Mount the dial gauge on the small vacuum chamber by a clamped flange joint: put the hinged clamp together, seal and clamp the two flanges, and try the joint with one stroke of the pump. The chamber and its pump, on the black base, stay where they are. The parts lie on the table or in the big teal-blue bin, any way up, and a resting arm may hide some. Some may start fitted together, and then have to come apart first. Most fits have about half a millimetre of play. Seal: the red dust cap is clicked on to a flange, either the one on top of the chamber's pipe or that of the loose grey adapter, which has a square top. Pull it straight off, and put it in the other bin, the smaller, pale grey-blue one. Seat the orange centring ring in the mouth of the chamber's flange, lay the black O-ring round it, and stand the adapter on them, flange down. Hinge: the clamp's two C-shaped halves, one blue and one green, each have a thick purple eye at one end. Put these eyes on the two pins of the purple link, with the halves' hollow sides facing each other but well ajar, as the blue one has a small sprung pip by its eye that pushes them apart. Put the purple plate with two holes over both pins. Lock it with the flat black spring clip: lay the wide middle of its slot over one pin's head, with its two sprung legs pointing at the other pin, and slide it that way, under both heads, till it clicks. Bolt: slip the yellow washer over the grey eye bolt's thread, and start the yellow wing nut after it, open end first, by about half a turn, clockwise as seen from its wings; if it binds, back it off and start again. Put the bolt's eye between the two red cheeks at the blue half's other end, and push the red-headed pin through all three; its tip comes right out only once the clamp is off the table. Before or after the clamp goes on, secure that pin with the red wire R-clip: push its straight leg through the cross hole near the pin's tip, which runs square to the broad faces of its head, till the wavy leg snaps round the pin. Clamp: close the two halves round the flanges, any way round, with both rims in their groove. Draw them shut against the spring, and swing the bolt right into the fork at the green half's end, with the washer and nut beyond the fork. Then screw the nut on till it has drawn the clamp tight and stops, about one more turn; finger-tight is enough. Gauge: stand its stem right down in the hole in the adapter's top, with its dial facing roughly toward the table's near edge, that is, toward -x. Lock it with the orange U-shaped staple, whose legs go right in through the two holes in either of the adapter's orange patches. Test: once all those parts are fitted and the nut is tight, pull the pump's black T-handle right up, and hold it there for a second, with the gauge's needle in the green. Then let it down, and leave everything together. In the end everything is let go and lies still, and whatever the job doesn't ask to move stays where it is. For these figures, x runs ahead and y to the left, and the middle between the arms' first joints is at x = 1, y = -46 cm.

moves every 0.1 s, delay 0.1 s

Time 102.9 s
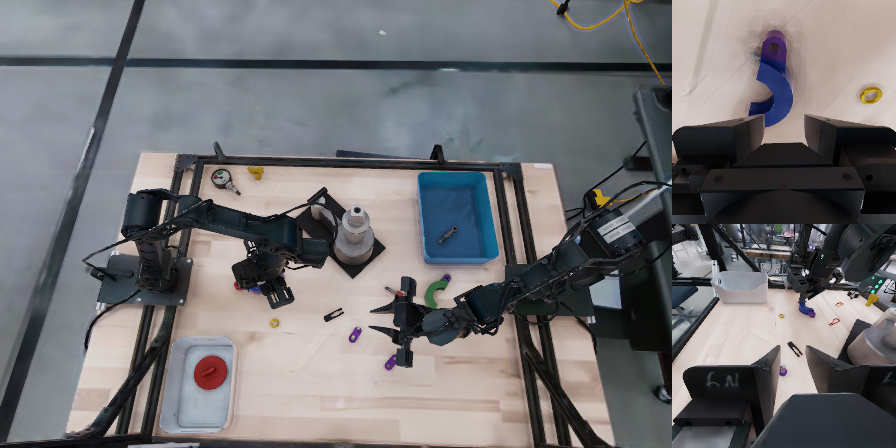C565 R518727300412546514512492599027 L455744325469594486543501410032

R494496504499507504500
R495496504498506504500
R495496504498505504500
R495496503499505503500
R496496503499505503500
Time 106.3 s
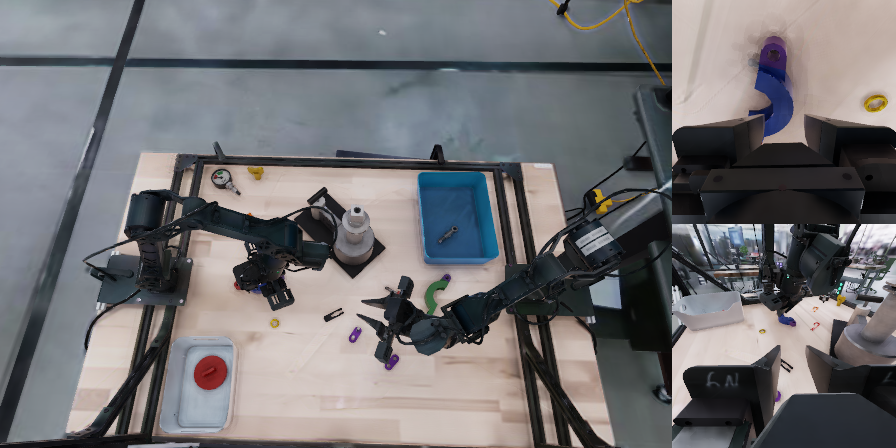C565 R513726306413536534535497593027 L455748325469594486543501410032

R499497499 L499505500
R499497500 L500504500
R499497499 L499504500
R499497499 L499505500
R499497499 L499505500
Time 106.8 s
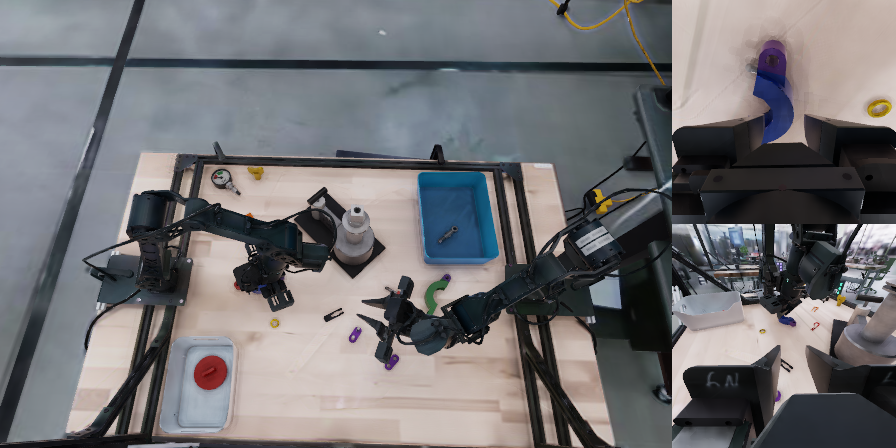C565 R513726306413536534536497593027 L455750325469594486542501409032

R499497499 L499505500
R499497499 L500505500
R499497499 L500504500
R499497499 L499502500
R499497499
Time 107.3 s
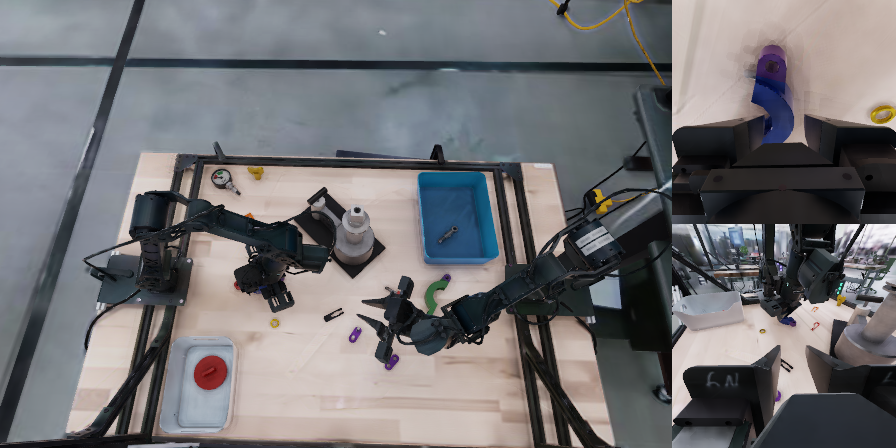C565 R513726306413536534535497593027 L455752324469594486542501409032

R499498500
hold
hold
hold
L500500500500500500468
L500500500500500500468
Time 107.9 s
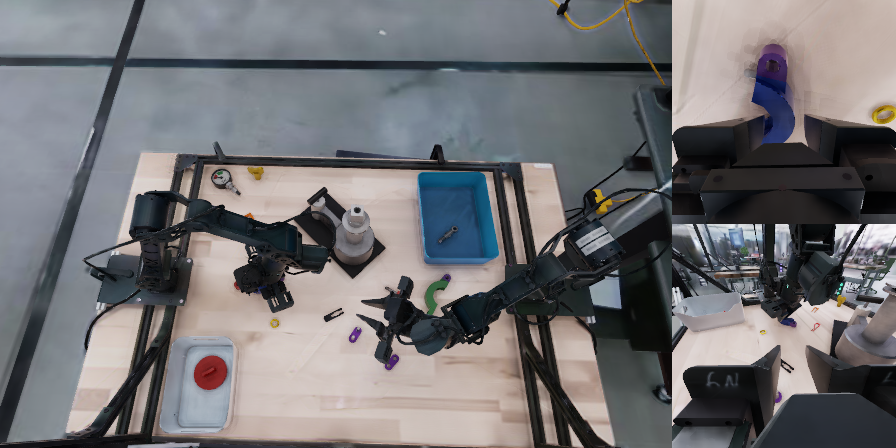C565 R513725306413536534535498593027 L455752325468594486542501409020

L500500500500500500480
L500500500500500500482
L500500500500500500482
L500500500500500500482
R505500497500501499500 L500495500
R511501494499501498500 L500491499
R513501493499501497500 L501488499
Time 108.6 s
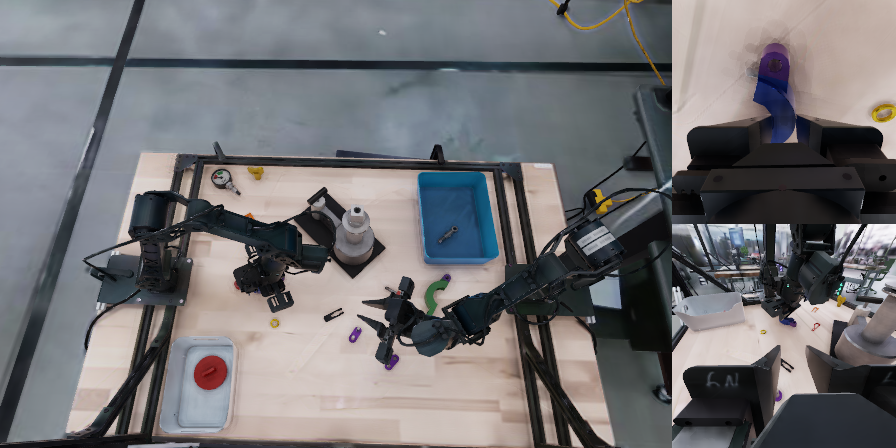C565 R514725304414537534536497593027 L455750325468594486542501409019

R513501493499501497500 L500488500
R513501493499501497500 L500488500
R513501492499501497500 L500488500
R512502494 L500490500
R511501494499501498500 L500489500500500499490
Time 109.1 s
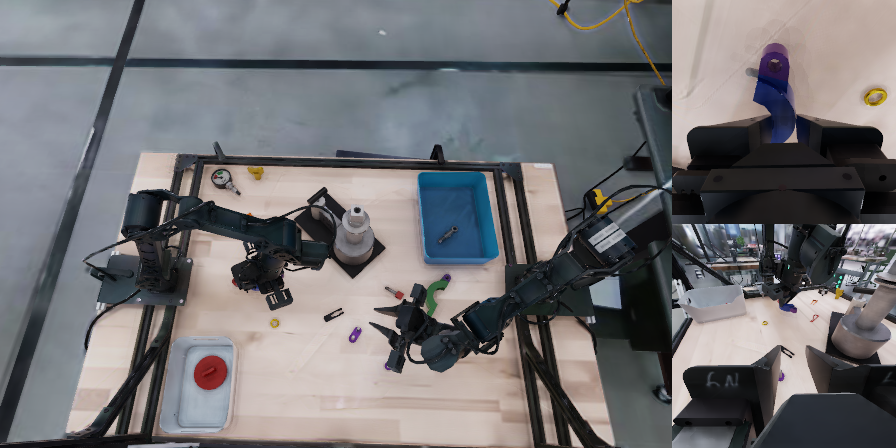C565 R520726301416541535537497593027 L455745324468594486542501409019

R511501494499501498500 L500486500500500498490
R512501494499502498500 L500484500500500497490
R512501494499501498500 L500485499
R512501493499501497500 L500485499500500498490
R512502493499501497500 L500485500500500498490
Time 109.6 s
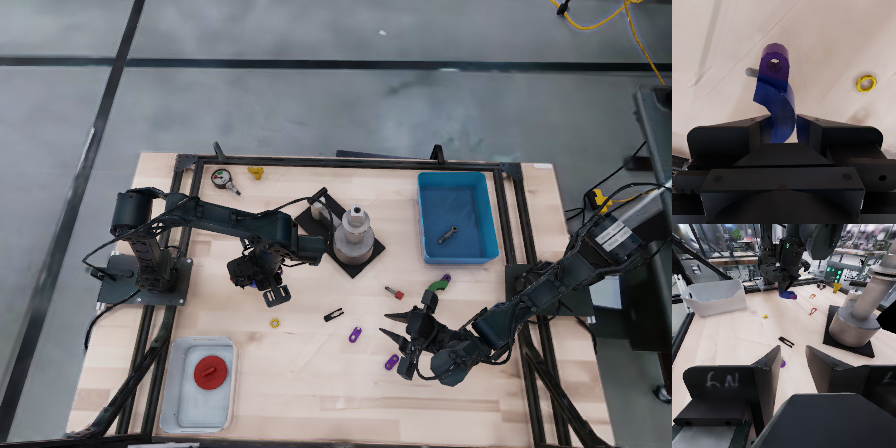C565 R526726298418545535538497592027 L455738324472595487542500409019

R511501493499501498500 L500485500500500497490
R509501496499501498500 L500488500
R509500495 L500488500500500498490
R511501495499501498500 L501486500500500497490
R511501493499501498500 L500484499499500496490
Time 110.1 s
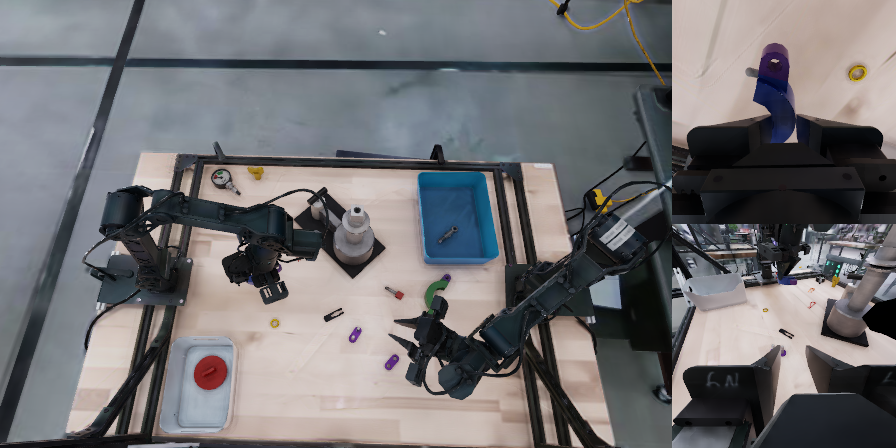C565 R532726294420549536540497592027 L455731324476596487542498409019

R512501494499501497500 L500484499499500496490
R512500493499501497500 L500484500500500497490
R511501494 L500485500500500497490
R510501495499501498500 L500486500500500497490
R510501495 L501488500500500497490
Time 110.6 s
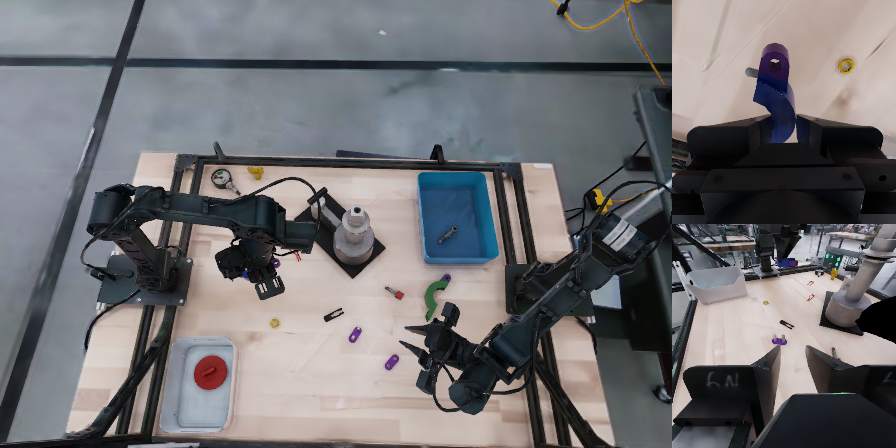C565 R537727291423552536541497591027 L455724324481597486542495409019

R505501497 L500493499
R505500496499501499500 L500497499500495500490
R507500497 L500499500501491501490
R508501496499501498500 L500500500501490501490
R507501496 L500500500501491501490
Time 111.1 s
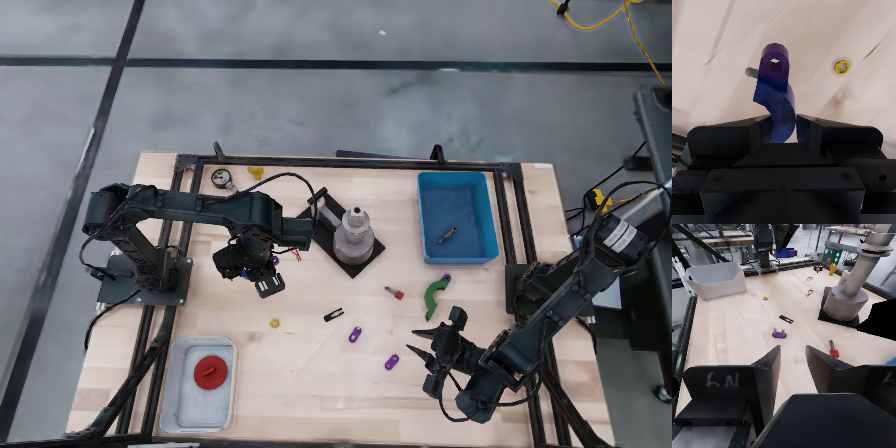C565 R541727289424554536542498591027 L455722324482597486550497414019

R506501497 L500500500501492501490
R506501497500500499500 L500499500501493501490
R505501497 L500499500501494501490
R505501498500501498500 L500500500501494501490
R504501498 L500500500501494501490
